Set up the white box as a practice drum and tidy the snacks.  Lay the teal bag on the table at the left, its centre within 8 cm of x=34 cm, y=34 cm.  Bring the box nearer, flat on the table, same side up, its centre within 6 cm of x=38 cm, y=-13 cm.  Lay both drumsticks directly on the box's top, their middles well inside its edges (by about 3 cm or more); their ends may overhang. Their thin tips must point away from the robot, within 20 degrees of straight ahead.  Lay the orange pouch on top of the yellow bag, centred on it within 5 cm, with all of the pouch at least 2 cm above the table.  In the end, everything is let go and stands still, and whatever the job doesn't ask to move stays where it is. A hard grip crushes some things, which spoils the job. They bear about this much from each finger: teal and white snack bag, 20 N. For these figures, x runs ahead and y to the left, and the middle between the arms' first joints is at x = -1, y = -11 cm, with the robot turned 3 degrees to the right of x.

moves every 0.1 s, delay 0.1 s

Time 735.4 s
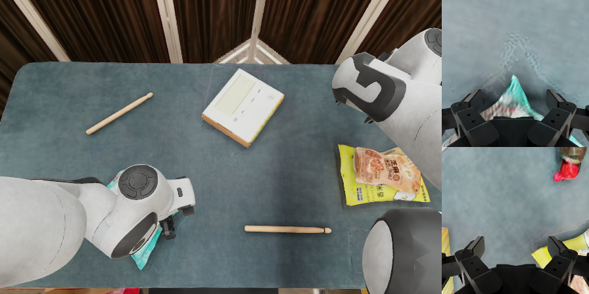C568 R588687357496599516584512447085e559569250 L460716286501600499526499403085e436556237

R434512555505484494500 L428492491501505501500
R433512557505484493500 L429493491501504501500
R433513557505484493500 L431493491501504501500
R432513558505484493500 L432494491501504500500
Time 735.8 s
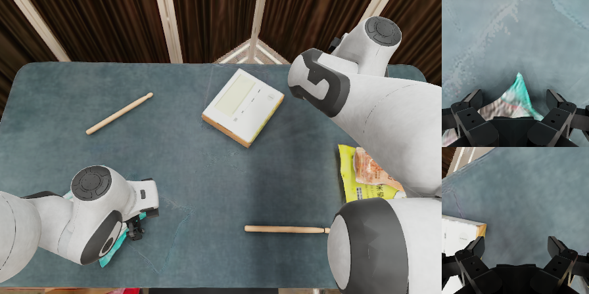C568 R565689372496598521592512463085e553575256 L439715285500600499522499402085e429555235

R432513559505484493500 L433494492501503500500
R431513561506485492500 L433494492501503500500
R431513562506485492500 L435495493501503501500
R430513562507485492500 L438495494501503501500
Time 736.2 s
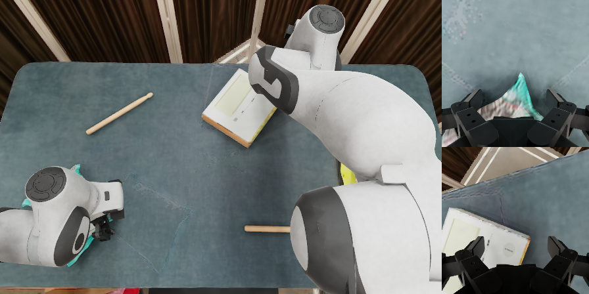C568 R543692387496596526598509480085e546585263 L420715285501600499519499402085e423555233

R437512558506486493500 L453495496
R444511552505488493500 L467495499
R463508541503492494500 L482495500
R478505531502495494500 L492496500
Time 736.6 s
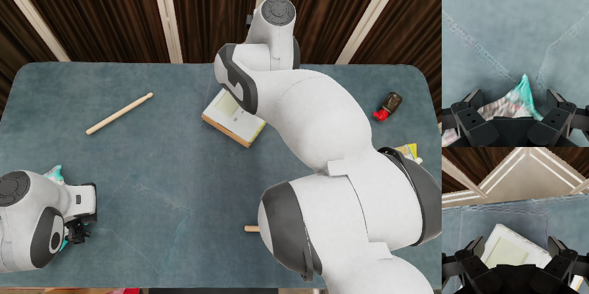C568 R523695400495595532600507495085e540597269 L408714284500600500518500402085e419555231

R492503520501498495500 L496497499
R500500513500500496500 L497497499
R503499508500500496500 L497497499
R504498505500501496500 L497497499
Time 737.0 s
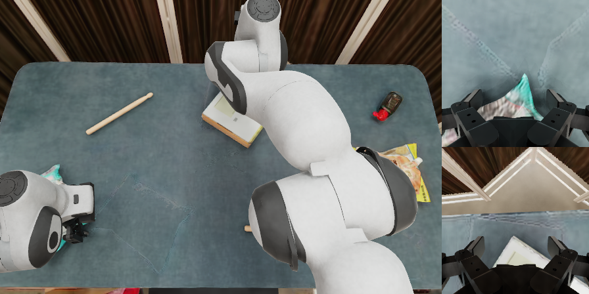C568 R519696404496594533600506498085e538604272 L407714284500600500518500402085e419555231

R505498504499501496500 L497497499
R505499503499501496500 L498497499
R504499503 L499497499
R503500503 L500497499
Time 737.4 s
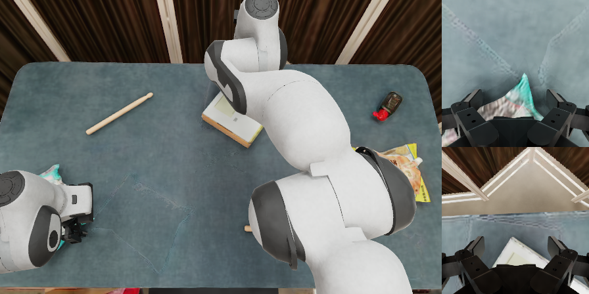C568 R520695405498595532600503497085e538605272 L407714284500600500517500401085e419555231

R501501502 L501498499
hold
hold
hold
